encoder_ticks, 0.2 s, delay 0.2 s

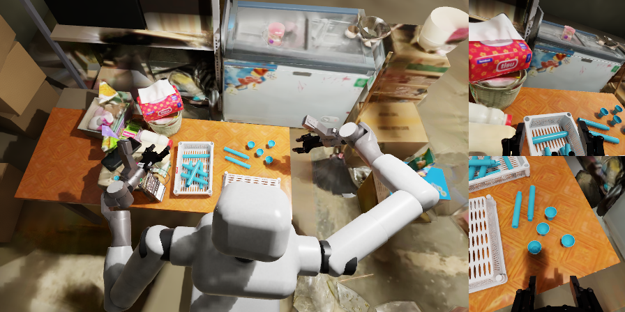R joints 105 53 -132 -77 67 3 46, 510 -217 181, 20 63 -75, 95 -31 0, 45. L joints 33 29 -36 -124 -54 37 -20, 414 359 246, 90 -32 -28, -22 -91 35, 70. Camera -125 30 1257, 46 2 -89, 7 -100 1
3239,2656,549,1168,2812,2082,2576,45,2425,2373,1643,637,1432,2473,1820,70

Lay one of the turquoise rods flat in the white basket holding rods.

3239,2656,549,1168,2812,2082,2576,45,2308,2450,1868,629,1348,2581,2084,70
